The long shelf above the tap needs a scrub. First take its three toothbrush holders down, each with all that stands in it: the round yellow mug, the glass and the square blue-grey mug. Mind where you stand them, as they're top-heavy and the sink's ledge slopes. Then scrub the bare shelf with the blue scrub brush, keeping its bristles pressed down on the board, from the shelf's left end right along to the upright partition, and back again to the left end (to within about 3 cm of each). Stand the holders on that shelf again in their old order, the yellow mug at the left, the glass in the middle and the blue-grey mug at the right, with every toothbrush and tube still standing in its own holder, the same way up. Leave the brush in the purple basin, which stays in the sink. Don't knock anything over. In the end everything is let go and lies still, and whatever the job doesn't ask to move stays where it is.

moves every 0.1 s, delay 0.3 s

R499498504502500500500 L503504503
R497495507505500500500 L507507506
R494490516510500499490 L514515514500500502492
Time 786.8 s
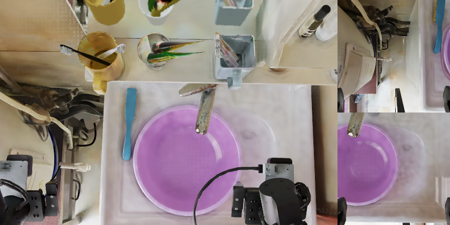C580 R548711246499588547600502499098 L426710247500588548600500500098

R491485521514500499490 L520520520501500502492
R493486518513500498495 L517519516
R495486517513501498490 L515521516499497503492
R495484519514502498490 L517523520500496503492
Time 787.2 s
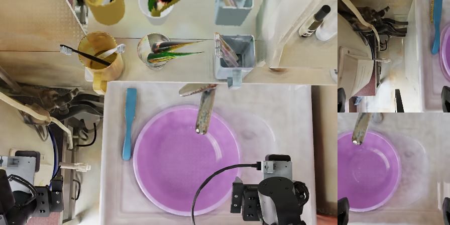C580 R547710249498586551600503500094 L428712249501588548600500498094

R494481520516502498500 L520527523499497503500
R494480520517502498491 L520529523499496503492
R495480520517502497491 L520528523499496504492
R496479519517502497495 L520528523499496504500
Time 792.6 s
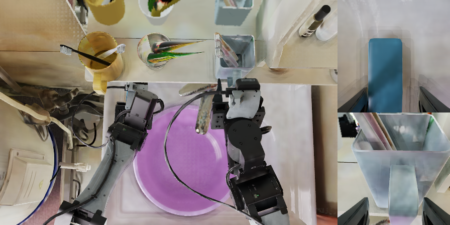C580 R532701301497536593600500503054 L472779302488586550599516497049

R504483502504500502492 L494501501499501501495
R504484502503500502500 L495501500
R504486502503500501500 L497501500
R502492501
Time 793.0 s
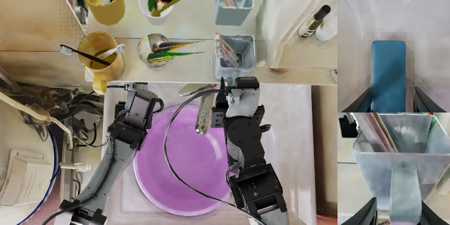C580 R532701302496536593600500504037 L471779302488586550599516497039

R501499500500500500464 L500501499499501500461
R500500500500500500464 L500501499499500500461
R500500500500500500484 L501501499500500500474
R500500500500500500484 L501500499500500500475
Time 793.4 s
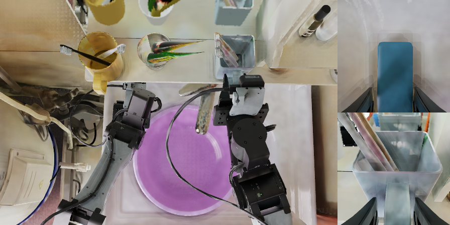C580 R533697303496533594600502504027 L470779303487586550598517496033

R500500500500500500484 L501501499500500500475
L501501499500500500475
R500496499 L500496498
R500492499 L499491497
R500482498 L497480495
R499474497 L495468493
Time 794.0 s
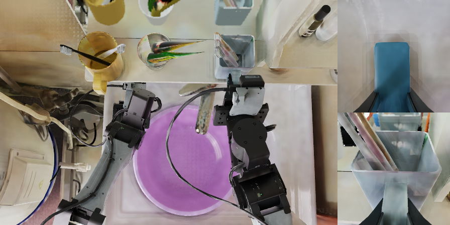C580 R533697303496533594600502504018 L470779302487586550598517496025

R499471497 L495464494
R499474497503500501490 L496460498505500498490
R499484498 L499463503506500497490
R498493500 L499468504506500498490
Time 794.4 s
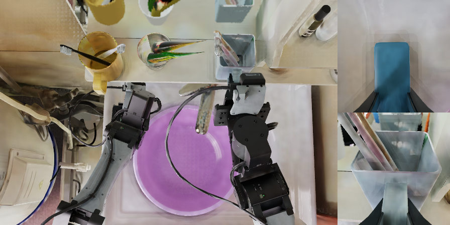C580 R533694302496535593600501504018 L469779300486588546598519495025

R498497500 L500474504505500498490
R498497500 L500475504505500498490
R499496499 L501475504505500498490
R499495499 L501475504505500498490
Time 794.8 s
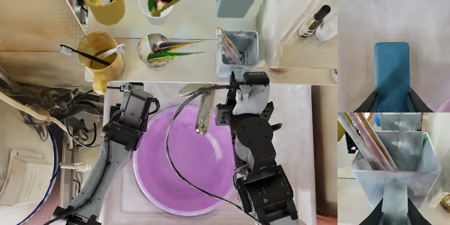C580 R533689302495534594600502504018 L469775299486588546598519495025

R499495499 L501478504505500498490
R499495499 L500484503504500498490
R499497499 L500494501
hold
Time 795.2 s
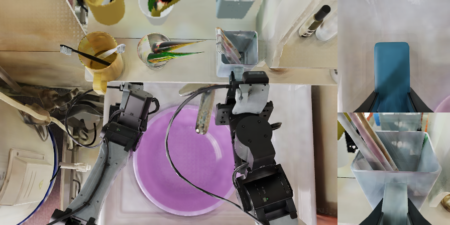C580 R533689302495534594600502504018 L469772299486587548598518495025

L501504499
L501504499
L501503499
L500504498
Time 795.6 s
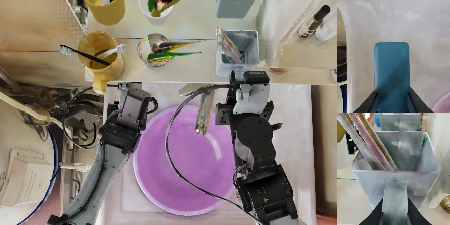C580 R533689302495534594600502504018 L468768300487586550598517496025

L500504498
L500504498
L500504498
L500504498
L499504498
R500499493 L496501493
R500499486 L493498488
R499498472501500499490 L487491478499498500490
R498496459 L483481473500496498490
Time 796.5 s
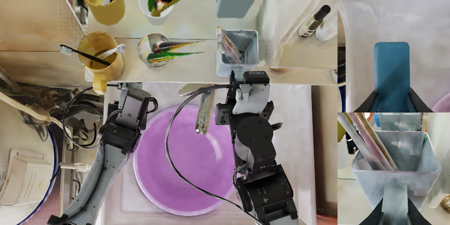C580 R533689302495534594600502504018 L469768300488586550599516496025

R498494458503499499490 L482478475501495498490
R500494457503500499490 L486486481500491496490
R502501456 L490496485498487495490
R501506455501501498490 L492504486496484494490
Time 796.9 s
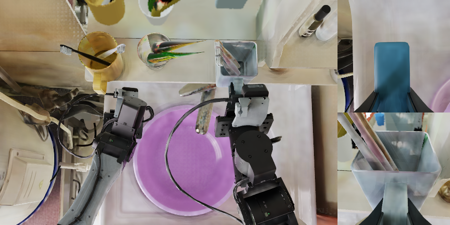C580 R532688294494533594600501506018 L465767293487586549599517496025

R502507468 L494504489497487495490
R507519476 L494502491498485494490
R512533480499501498490 L494501490497484494490
R513544479498500498490 L494501490497482493490
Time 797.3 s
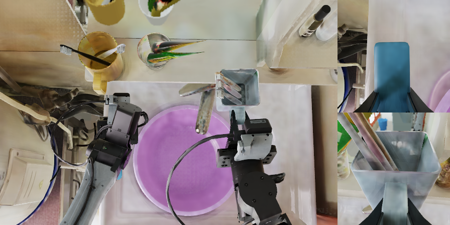C580 R532685280493529595600501508018 L463764289486587547599513505025

R515545485499500498490 L495498493498482493490
R517544492 L496497494499481492490
R518548496499499498490 L496496496499481492490
R511539498498498497490 L498494500501485493490
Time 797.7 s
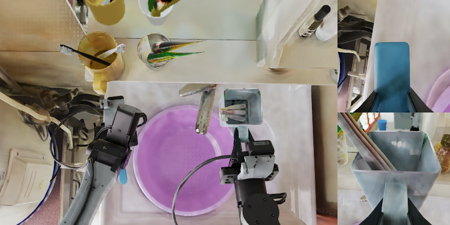C580 R535693273493527596600501507018 L462766285484590541598509518025

R509540497497497497490 L498493501501485493490
R511539497499497498490 L498493500500484493490
R515546496 L497493499500482493490
R510538496498498498490 L499493502501485494490
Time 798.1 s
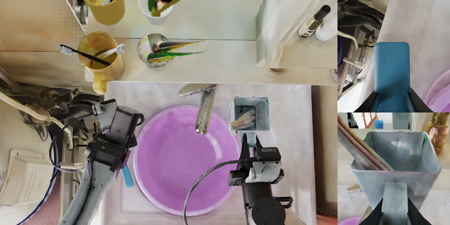C580 R541704272495526597600500505018 L460767282483592535595505532025

R509539497498497498490 L499494501501485494490
R510540497500497499490 L498495499500484493490
R514548496499498498490 L497495498499482493490
R508541496496497498490 L498495501500486494490
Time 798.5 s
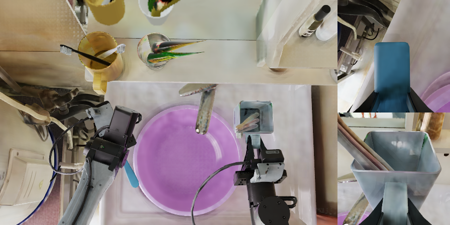C580 R546715272495524597600500505018 L460767280483593531590501544025

R506541501496497498490 L499494501500485494490
R506542507498497499490 L499496499499484493490
R508553509496498498490 L498496498499482493490
R505560514494498498490 L498497498499480492490
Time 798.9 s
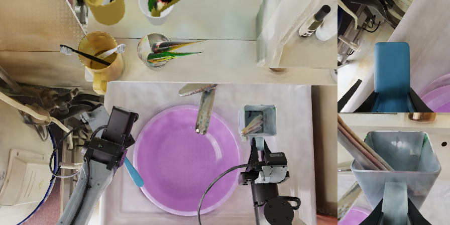C580 R550724272495521598600500506018 L459767278484595527583498555025

R502555518495497499490 L498497497499479492490
R501548517495497499490 L498496498499481493490
R500548518495498499490 L498496497499480492490
R499545521496498499490 L498496496498479492490
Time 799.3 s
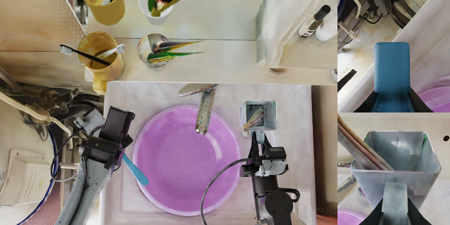C580 R552734278494517598600500506018 L458767275486596522574495567025

R499542519495499499490 L498495497498481493490
R499539520496499499490 L498495496498480492490
R499529524 L498495496499478491490
R499521520 L499495497499482493490
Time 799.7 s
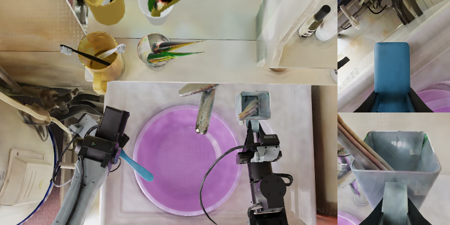C580 R552744285493517598600500507018 L457768274488598518562493578025

R499526513 L499495494498480492490
R499524510 L498495492498480492490
R499521508 L498495493498482493490
R499523505 L497497491497482493490
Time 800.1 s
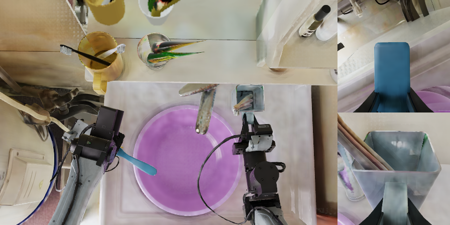C580 R551756292493520598600500507018 L456768272492599514547491588025

R499519504 L498499489496483494490
R498517503 L497501488496484494490
R499517501 L498501489496487496490
R499515501 L498500491497490497490
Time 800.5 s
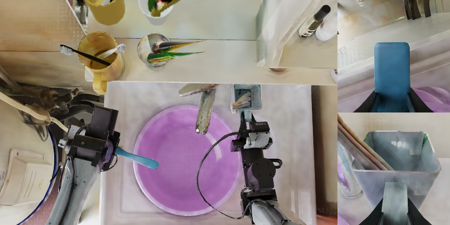C580 R551762294493519598600500507018 L456767271497599512530490595025

R499515501 L498500492497491497490
R499513500 L498500493497493498490
R499513500 L498500493498495499490
R499513500 L498500494498496499490
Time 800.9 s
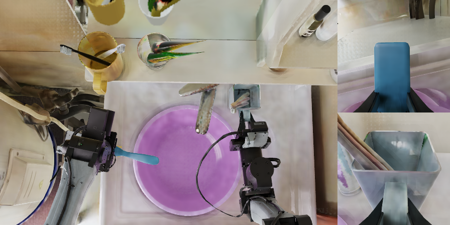C580 R551765295493519598600500507018 L456767269500599510520490597025

R499513500 L498500494498497499490
R499511499 L498500495498497499490
R499507500 L499500495
R499506500500499499540 L499500497
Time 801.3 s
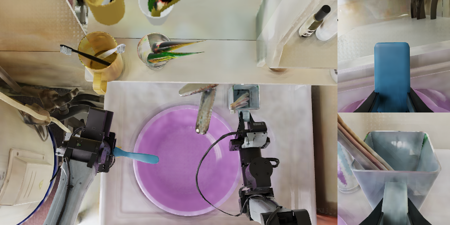C580 R551767295493519598600500507018 L455767269501600509517491598025

R499506500500499499540
R499509499498499499530
R499512497496499499500
R499509497
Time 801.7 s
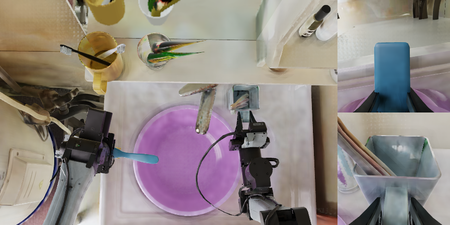C580 R551767295493517598600500507042 L455767268501600508514492599025

R499507498
R500506498
R500504498
R500502498
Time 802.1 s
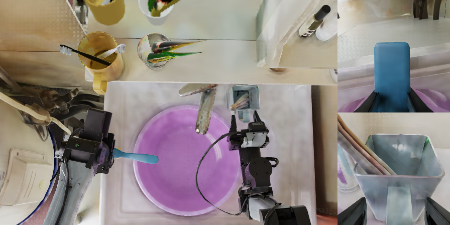C580 R551768295492518598600499508058 L455767267502600508514492599025

R500501498
hold
hold
hold
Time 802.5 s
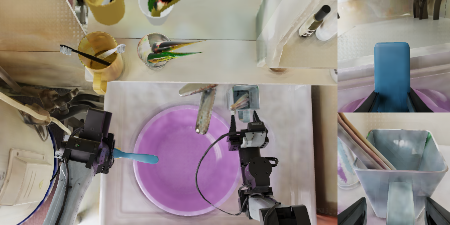C580 R551769295492519598600499508058 L455767267502600508514492599025

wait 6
R501496494
R501494487499500500500
R501488475497500500500
R502478468497500500500
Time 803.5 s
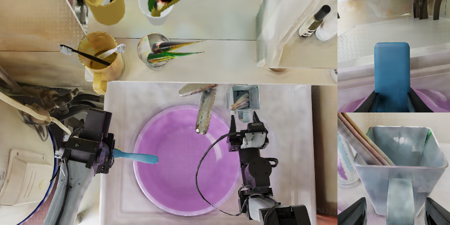C580 R551770294492521598600499508058 L455767267502600508514492599025

R502474468499500500500
R496458473501501500500
R491446476500500500500
R485426484504501501500
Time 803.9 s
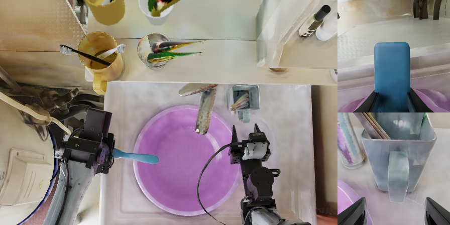C580 R552770285492529595600499508058 L455767267502600508514492599025

R483417491508502501500
R475418501509504501500
R470417507510505502500
R462423510510507502510
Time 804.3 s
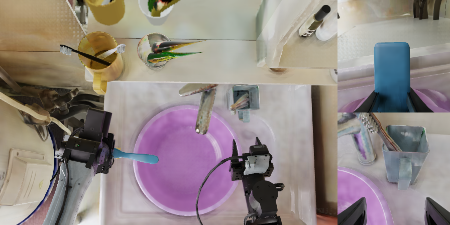C580 R549760275491536593599498510058 L455767267502600508514492599025

R459429511509510503510
R457433512508511503511
R459438513507513503506
R459442513507513503509
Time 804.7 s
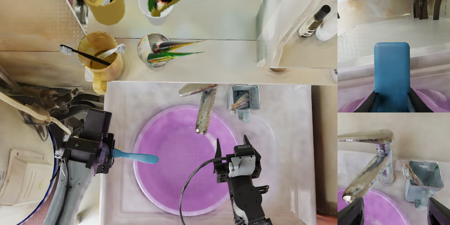C580 R534737274489533594599496513066 L455767267502600508514492599025

R458443512507513503506
R457442511507513503509
R456442511506513504507
R456442510506512504509
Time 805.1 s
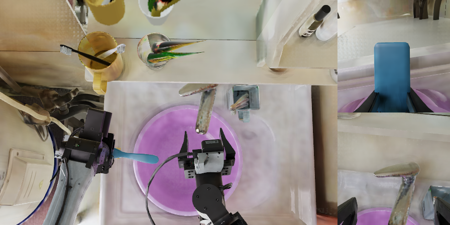C580 R516720277493530595600495508078 L455767267502600508514492599025

R456442510507512505506
R469456516507510505506
R483470520506509505500
R494484520504507503500
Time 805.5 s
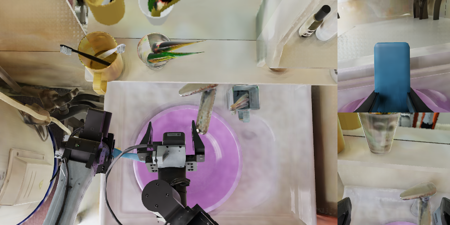C580 R498704280500528596600493502090 L455767267502600508514492599025

R496488518503505502500
R498489516503504502500
R500489514502504502500
R502491513502504502500
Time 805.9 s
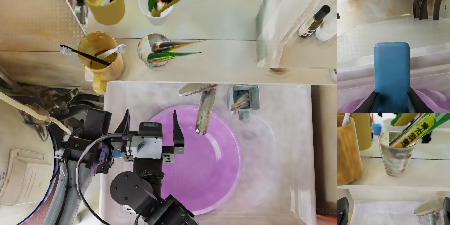C580 R489697284503524597600496497094 L455767267502600508514492599025

R502492513502503502500
R503493513502503502500
R502494514502503502500
R501495513502502502500
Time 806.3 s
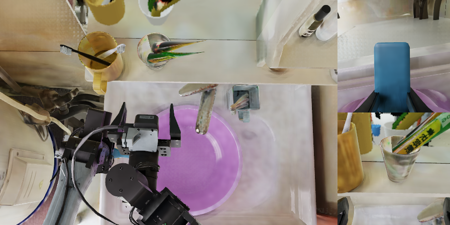C580 R488696287505524597600496496094 L455767267502600508514492599025

R500495510
R500494507
R499492505
R500492505
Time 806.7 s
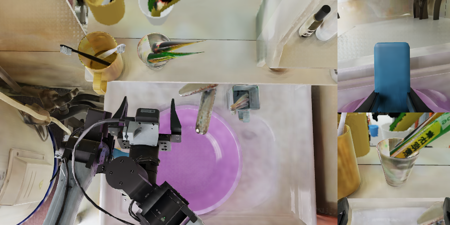C580 R489696290506524597600496494094 L455767267502600508514492599025

R500492505
R500492505
R500494504
R500497503
R500499502
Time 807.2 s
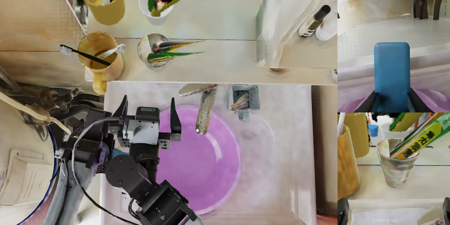C580 R489696291507523597600497494094 L455767267502600508514492599025

hold
hold
hold
hold
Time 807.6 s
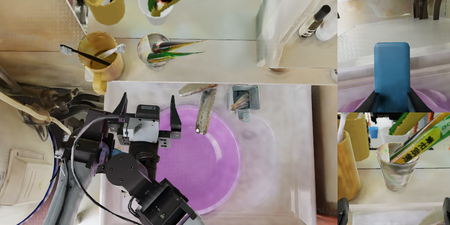C580 R489695292507523597600498494094 L455767267502600508514492599025

hold
R501501506
R502503512
R505508525500500501500
R506512534499500501500
R504513531
R502512532498498501500
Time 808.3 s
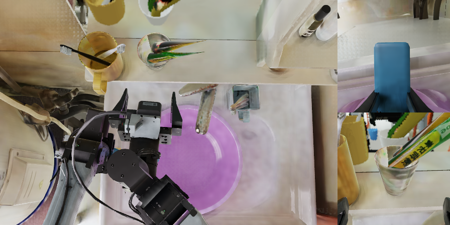C580 R490694295507521597600500492094 L455767267502600508514492599025

R501509534499497501500
R501507531
R501508528
R498508527
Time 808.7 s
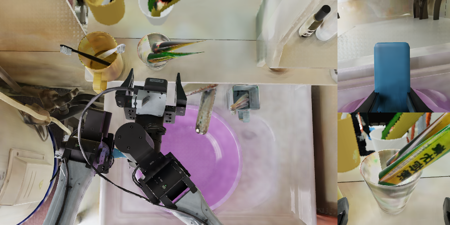C580 R492698306509522597600502491094 L455767267502600508514492599025

R497506521
R498507516
R498506508
R497504502
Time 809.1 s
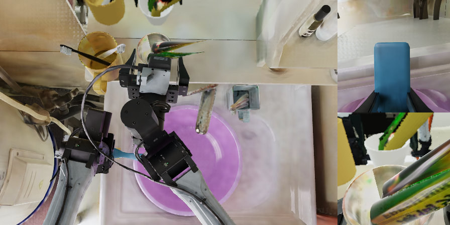C580 R493699316508522597600503491094 L455767267502600508514492599025

R498504500499499499494
R498504499499499499494
R498504499498499499494
R498504499
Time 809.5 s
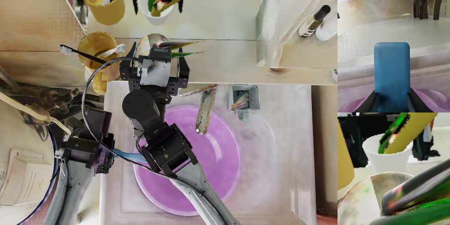C580 R493700320507522597600503492094 L455767267502600508514492599025

R498504499
R498502500
R499502500
R499502500
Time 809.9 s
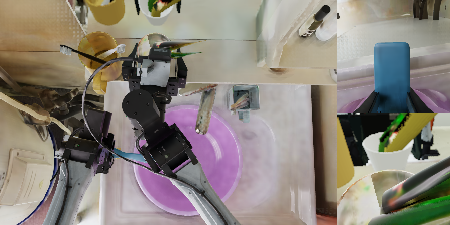C580 R493700320507523597600503492086 L455767267502600508514492599025

R499501500500500500494
R499501500500500500494
R499501500500500500488
R499500500500500500488
R499500500500500500488
R500500500500500500488
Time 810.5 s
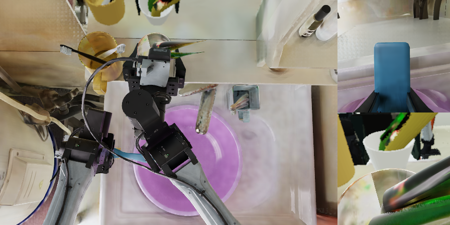C580 R493701320507523597600502493079 L455767267502600508514492599025

R500500500500500500494
R500500500500500500494
R501496499500500500494
R501492497500500500504
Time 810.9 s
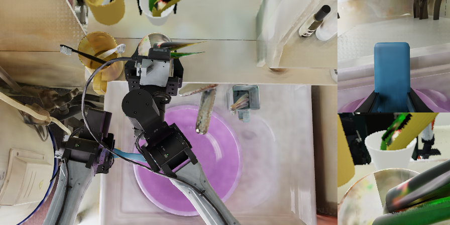C580 R493701320506523597600502493073 L455767267502600508514492599025

R501484495
R502474493
R503471493503501502500
R503469494505501503500
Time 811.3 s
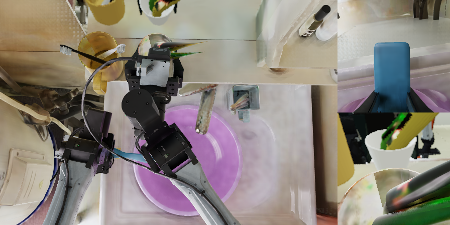C580 R493701320507525597600501493073 L455767267502600508514492599025

R503472494505501503500
R503478495504501503500
R502483496504501502500
R502485496504501502500
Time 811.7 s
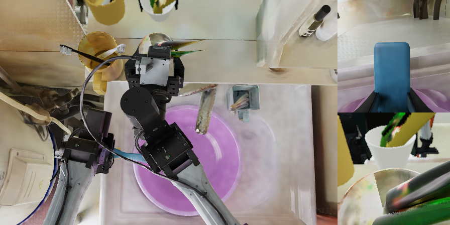C580 R493698319507526596600500493073 L455767267502600508514492599025

R502485496503501502500
R502485496503501502500
R502485496503501502500
R502488496503501501500
R501491497
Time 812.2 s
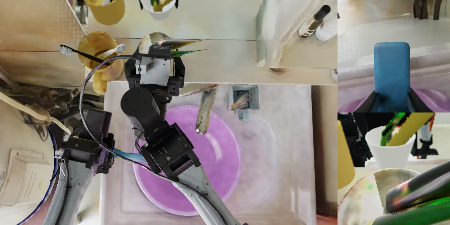C580 R493697319507526596600500493073 L455767267502600508514492599025

R501492497
R501494497
R502494497
R502494498
